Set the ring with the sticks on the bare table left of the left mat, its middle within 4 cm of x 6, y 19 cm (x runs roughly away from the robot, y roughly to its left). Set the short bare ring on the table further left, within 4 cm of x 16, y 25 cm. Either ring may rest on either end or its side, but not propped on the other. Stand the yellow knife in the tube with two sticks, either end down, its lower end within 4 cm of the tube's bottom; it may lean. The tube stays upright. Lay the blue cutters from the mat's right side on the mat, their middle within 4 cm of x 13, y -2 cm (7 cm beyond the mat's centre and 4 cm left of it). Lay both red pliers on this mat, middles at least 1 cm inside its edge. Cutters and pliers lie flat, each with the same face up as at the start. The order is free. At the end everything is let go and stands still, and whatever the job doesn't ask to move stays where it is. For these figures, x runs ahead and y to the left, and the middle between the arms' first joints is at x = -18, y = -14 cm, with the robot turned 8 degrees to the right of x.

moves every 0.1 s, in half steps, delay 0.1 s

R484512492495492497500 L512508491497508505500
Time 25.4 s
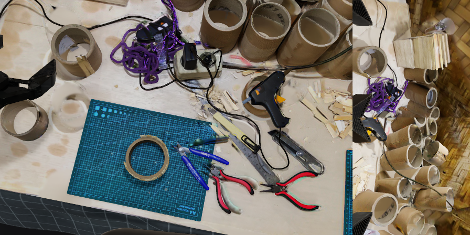C578 R599662289492558581600502509108e574648168 L440663320536558573590497457108e423650200

R469522485492484494500 L524516480496516507500
R453532477489478490493 L536522470495524512493
R445540470487474491493 L540528463491528515493
R441544469485472491482e548460461 L544530462491530515482
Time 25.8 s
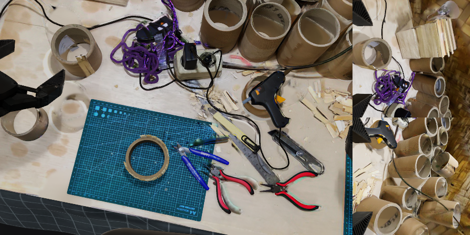C578 R593666286486563576598498520105e578644163 L445666315541563566584501446106e418647198

R443544469485472489485e555460472 L544530462491530515486
R445544468485472489478 L544532460491530515479
R443542469485472489485 L544528462491530515485
R441540469485472489479 L544530460491530515479
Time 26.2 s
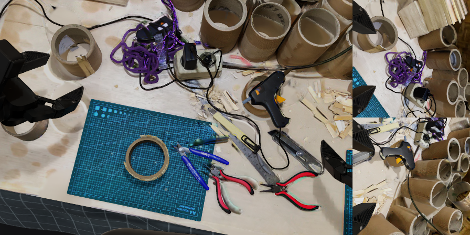C578 R582675280477572566592494539083e587637158 L454672308547571552571506429085e407642199

R441540469485472491485 L544528460491530515485
R443540469485472491479 L546530460491532515479
R445542470487472489485 L545528464493530514485
R443542471487472489479 L543528465491530515480
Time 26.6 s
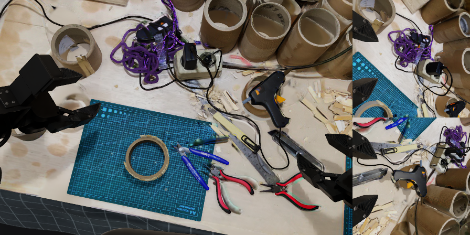C578 R570683274471580553582492557060e598631160 L463678300548579538553508415061e398637206

R443542469485472489485 L543528465491530515486
R443540471485472489480 L543526467493530514482
R446538474487474491487 L543528465493530514488
R446538474487472491492 L541528465493530514493
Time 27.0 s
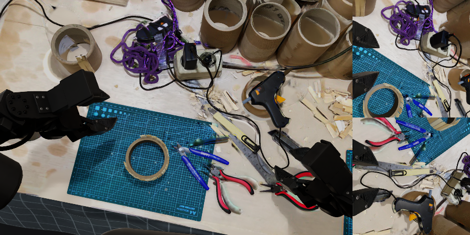C578 R559691268468587538568493573037e607629169 L472684292546586522533507406041e392633219

R446538472487472489500 L541528467491530515500
R451534477489474488500 L536526472493528514500
R456530482490478492500 L530522480497522511500
R466522488492482494500 L521518484496516507500
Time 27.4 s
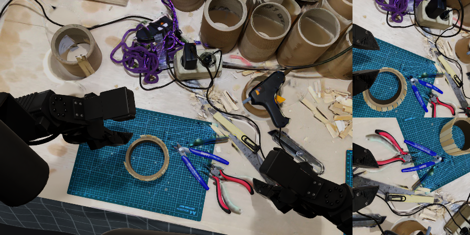C578 R549699262469592524554496584032e612630183 L480690286541591509513504401036e392631234

R475518490495486495500 L516514488496514507500
R479516489495488495500 L513512493498512507500
R483514490495490495500 L511512493499510504500
R484510494497492497500 L509510494499506504500
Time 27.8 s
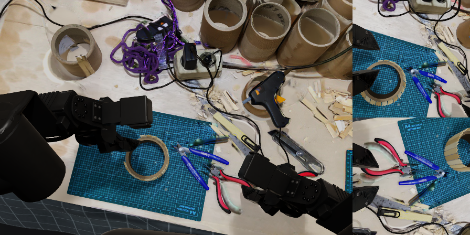C578 R543703260470594517545498589032e613632192 L483693283537593503503502400036e394630242

R489508497498494499500 L507506494499506502500
R491508496498496499500 L505506497
R491506496498496499500 L502508500499504502500
R490506494498494499500 L501510498499504502500
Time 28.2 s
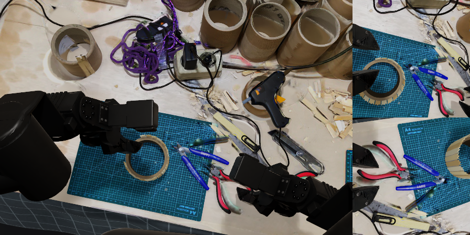C578 R541704259471595514541499591032e613633196 L484695282536593500499501400036e395631244

R491508496 L502508500500504502500
R493508496498496499500 L504508499499504502500
R497504497 L502504501
hold
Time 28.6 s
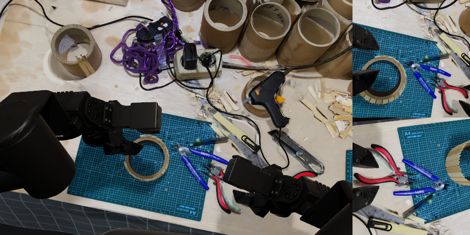C578 R539706258471595512539500592032e612634198 L484696281534594498497500400036e395630245

hold
hold
R500504500 L504506501
R499508502 L507512502
R497510503500498500500 L509514502
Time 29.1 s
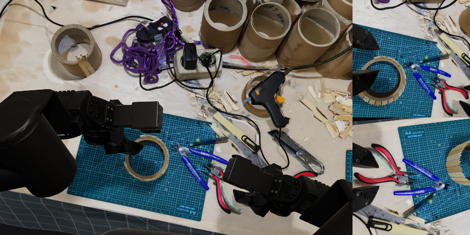C578 R539706258471595512539500592032e612634198 L485697282534594498496500400036e396631246

R497510503 L509516502
R497510503 L509516502
R497510503 L507516502
R497508503 L506516500
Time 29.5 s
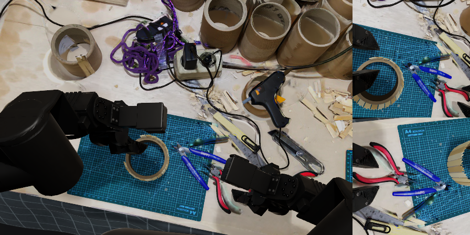C578 R539708258471595511538500593032e612634199 L486700282534594498496500400036e398633246

R497508503 L506516500
R496510501 L505518497
R496510501 L505518497
R496510501500498500490 L505518497500500500484
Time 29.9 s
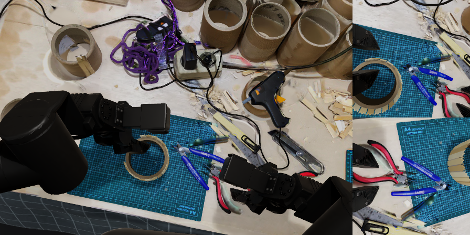C578 R538710259471595512538500593032e611635199 L488703282534594499496500400036e399634245

R494510501500498500490 L508518498500500500484
R496506501500500500493 L503512497500500500488
R498502500500500500485 L501504498500500500484
R500500500502500500486 L500502498500500500487
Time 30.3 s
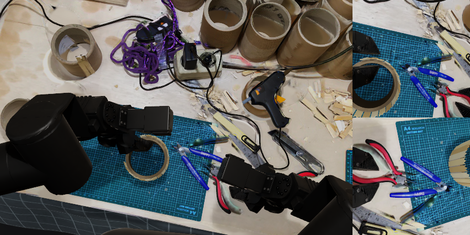C578 R538711259471595511537500593022e610635199 L489706282534594499496500400020e400635245

R500500500502500500480 L500500498500500500482
R498498499500500500487 L500500498500500500487
R498494499500500500490 L500496498500500500487e502506491
R498488500500500500490e497504495 L500490498500500500487e502506493
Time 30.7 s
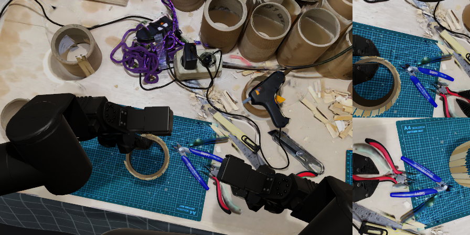C578 R538711259472595512537500593010e610635199 L488706282534594499496500400013e400635245

R499482502500500500490 L503484497
R496482499 L502480500
R499486502 L501486504
R499494502 L499494502
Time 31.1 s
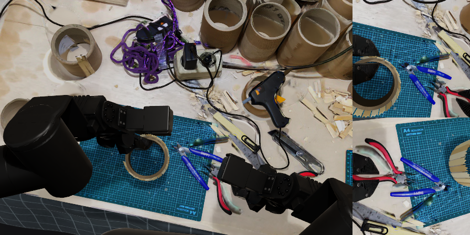C578 R538709259472595511537500593010e610636199 L489703282534594499496500400013e400635244

hold
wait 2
R491488498500492500490 L487488497500510500490
R481476499500486500490 L475476492500520500490
R461480500502480501490 L456480488500526500490
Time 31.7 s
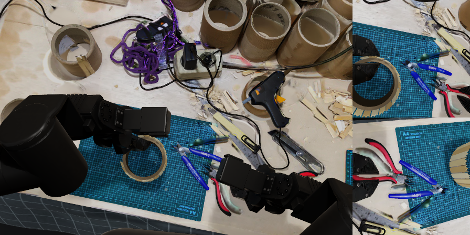C578 R536707258471595510534501594010e610635202 L487702281534594497491500400013e397632244

R446488497502476501490 L444490481500532500490
R436494493500474500490 L433500478500532502490
R439498497502476500490 L432504476500532502490
R440500499502476500490 L429506479500532502490
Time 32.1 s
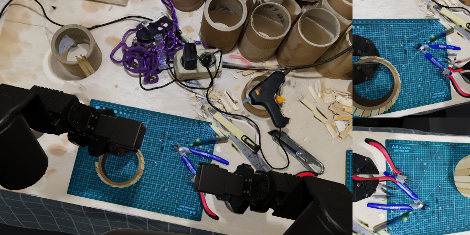C578 R526705257470595505518500598010e608636212 L476699277533594489468500405013e386619243

R439500497500474500490 L429506481499532502490
R439500505502474500490 L428506485499532502490
R438500509502476500490e458510554 L429504487500532502490
R439500511502476500490e455508552 L426506492500532502490
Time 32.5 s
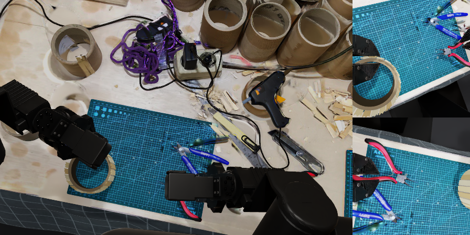C578 R513705256469595500500500600010e602637225 L463700273529594481445500416013e379605241

R438502507500476500490 L426506494499532502490
R440502515500474500490 L425506496499532502490
R439502519502474500490 L428504501500532500490
R447504519502478500490 L433506502500528500490
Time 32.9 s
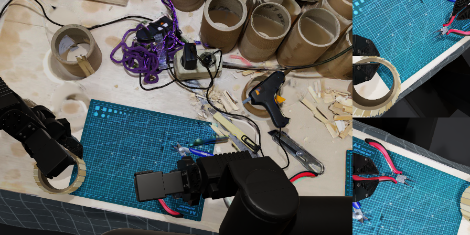C578 R501705258470595494482500598010e593638235 L448700271523594474426500433013e376596241

R454506516500482500490 L441508504500524502490
R466506513500486500490 L455506503500520502490
R476508510502490500490 L468510504500514500490
R481512507502492500490 L476512504502512500490
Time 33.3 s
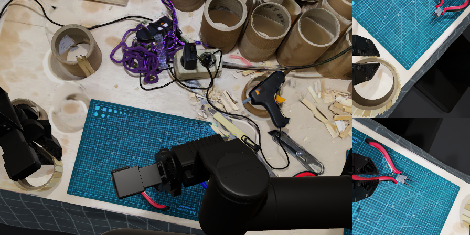C578 R492706261470595491470500596010e586637242 L438702271518594471415500447013e376594241

R484512504500492500490 L480512503500510500490
R486510503 L486508501500508500490
R492506502500496500490e491508496 L490506502
R494508500 L496508501
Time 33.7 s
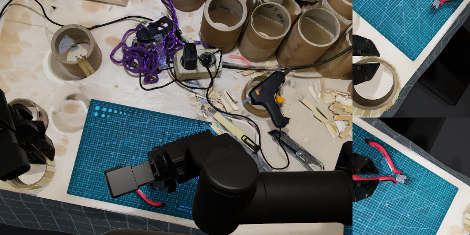C578 R490708262471595490466500594010e584637244 L434704271516594470412500453013e376596241

R496510499 L498512499
R496510501 L500512498
R497510503 L500512498
R498508500 L501510498
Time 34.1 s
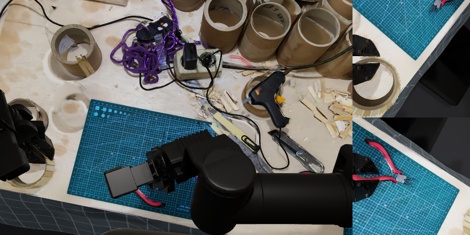C578 R489710261471595489465500594010e583638243 L433706271516594470412500453013e377597241

R498502500500502500516 L501504496500502498515
R498498500500502500516 L501500496500502498515
R496498501500500500514 L500500498498500500513
R496498501500500502505 L500500498498500500505
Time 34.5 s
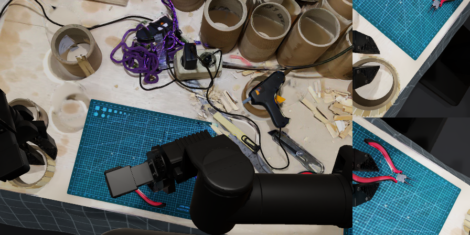C578 R489711261471595490466500594022e583638242 L433706271516594470411500454024e377598241

hold
hold
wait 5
R511486501 L497484503
R520472505500502500500 L496466507
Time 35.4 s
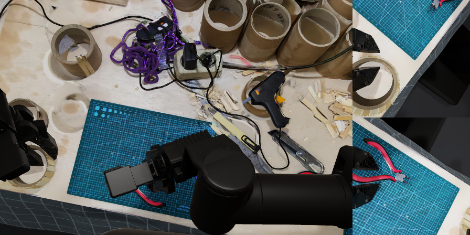C578 R489710261471595490466500594025e584638242 L433706271516594469412500453027e377597241

R541472516500518500500 L495452520505502503500
R556480519500530500500 L497444528507506502500
R564490515500532498500 L504454542509508502500
R562492516500532500500 L509466553509510504500
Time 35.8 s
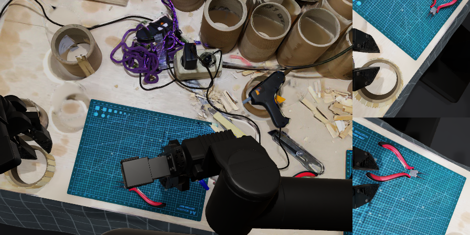C578 R498705264470595494480500598025e590637238 L432697275514595471410500456027e376593242

R564496517500532500507 L511480561511510503507
R565500515498532500507 L507488568513510503507
R559500514498530500506 L493494562511508503507
R550500512500526500500 L488494550509506502500
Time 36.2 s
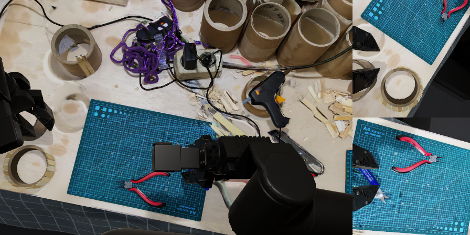C578 R511704268469595501502500600031e597638230 L433693286509597477407500463032e378598244

R539500509500520500500e510512458 L485494539507506502500
R533502506498518500500e505512464 L487500530505506503500
R525504500498514500500 L488504526504504501500
R521502503500512500500 L491504521
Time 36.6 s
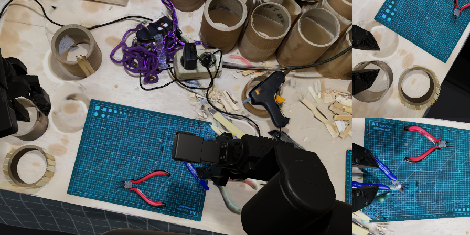C578 R519704270470595505516500599032e599640222 L430693293507598480406500467035e380602246

R517502504500510500500 L492502516504502501500
R513500503500506500500 L493502512
R511500503500506500500 L496504507
R513500503500506500500 L497508505502502501500
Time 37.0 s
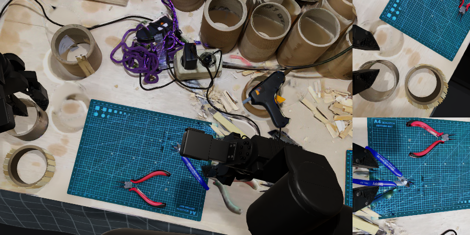C578 R522704271470595507522500597032e600640219 L429693296506598482405500468035e380603247

R513502501500506500500 L499510504
R513502501500506498500 L500512502
R508500500 L500508500
Re493508487
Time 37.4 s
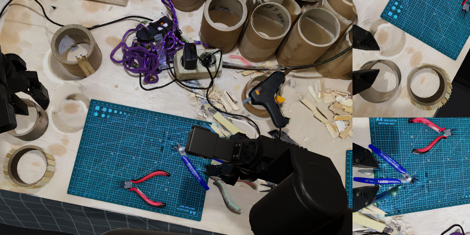C578 R524705272471595508526500597032e600641218 L429695297505598483405500469035e381604248

Re493510487
R497506495
hold
hold
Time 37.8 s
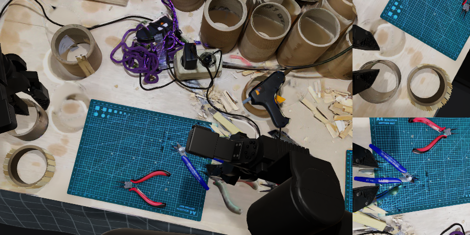C578 R524704272471595508526499597032e600642217 L429695297506598483405500469035e381604248

hold
hold
hold
hold
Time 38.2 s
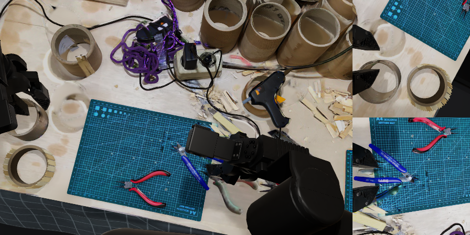C578 R524705272471595509526499596032e599642217 L429695297505598483405500469035e381604248

R498506500 L500506498
R499510502 L499512496
R499512502 L500516494
R496514501 L501516496
R496514501e488512484 L503516495
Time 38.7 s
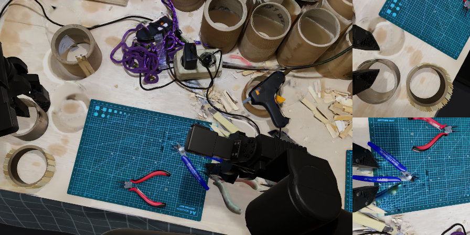C578 R524706272471595509526499596032e599642216 L429697296505598483405500469035e381605247

R496514499e487512483 L501518496
R495516495 L501518496
R496514499 L503516495
R496512501500502500491 L503516497500500500485
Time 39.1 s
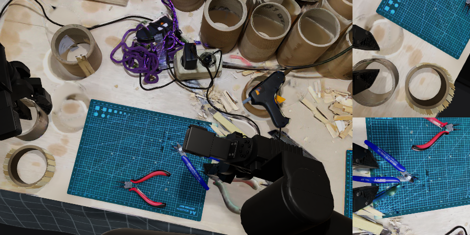C578 R523709273471595509526499597032e597644214 L429701295505598483405500469035e381606247

R496512499498500500491 L503518497500500500485
R498508499499500502481 L501510498500500500477
R500504500500500500485e492508485 L501502498500500500484
R501502498500500500479e490508486 L500500500500500500482
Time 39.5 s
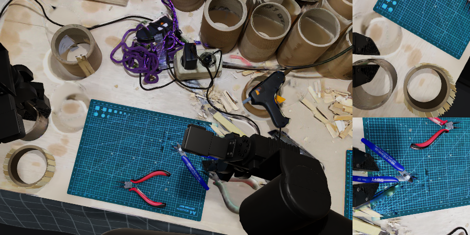C578 R523711273470595508526500596018e596645213 L429703295505598483405500469014e382607247

R497502495498500500485 L500500502500500500489
R500496498500500500491 L500494502500500500492
R500490498500500500491 L500490502500500500492
R500484498500500500491 L500482502500500500492
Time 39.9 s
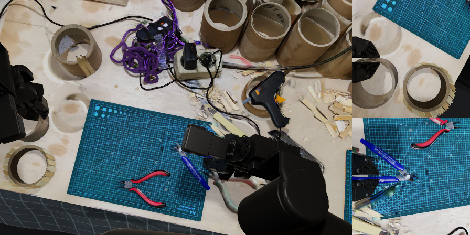C578 R523710273470595508527500596009e595646212 L429703295505598483405499469008e382607247

R500480500 L501478504
R500486502e492506492 L501486506
R500494502e491508488 L501494504
R497502495 L501496504
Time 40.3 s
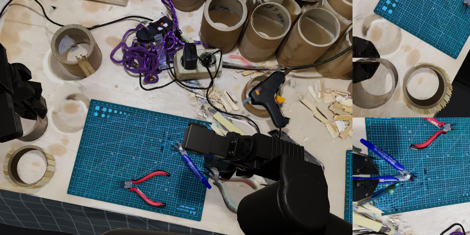C578 R523707273471595509526499596009e595646212 L429700294505598483405499469008e381606247

L501496504
L501496504
L501496504
hold
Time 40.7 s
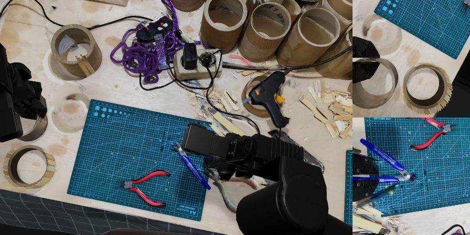C578 R523708273470595508527500596009e594646212 L429700295505598483405499469008e381606247

hold
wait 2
R489490507500494500491 L495498503
R476480512500488500491 L487494507
R459482525502482500491 L482490511
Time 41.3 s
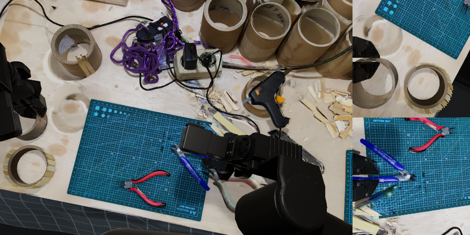C578 R521706273470595507524501597009e593646214 L428699295505598483405500470008e381605247

R446490532502478500491 L479490514
R440496533502478500491e458506546 L475490516
R443498535502478500491e454506540 L474490519
R439502530500478500491 L474494519
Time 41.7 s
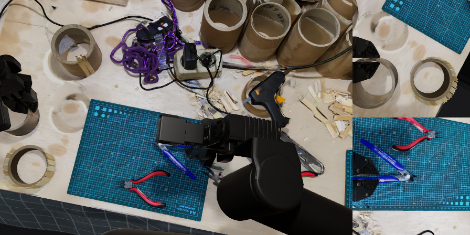C578 R510704279469595503509500600009e587646224 L424697298505598483405499470008e381605248

R440500533500478500491 L474500519
R440502533500478500491 L481508515
R443504535502478500491 L484516512
R448506530502480500491 L493518506
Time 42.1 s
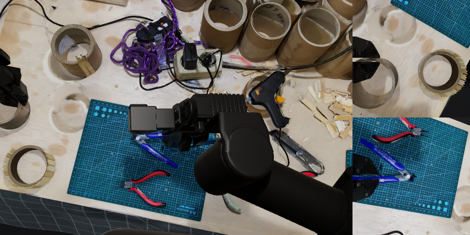C578 R497705285469595497493500600009e579646232 L419698301505598483405499469008e382605249

R455506526501484498491 L497516503
R466506521500486498491 L500514500
R473508517500488500491 L500512500
R481510515502492500491 L501512498
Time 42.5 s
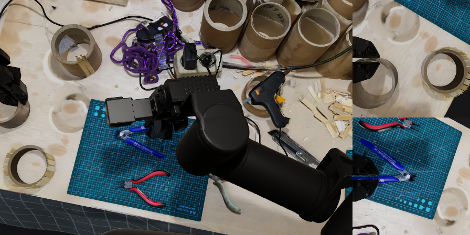C578 R489706289470595494481500598009e572644239 L418700302505599483405499469008e383607250

R482510511500494500491e491488523 L501510498
R485508508500494500491e493486522 L501508498
R495504512 L501508498
R495506505 L501508498
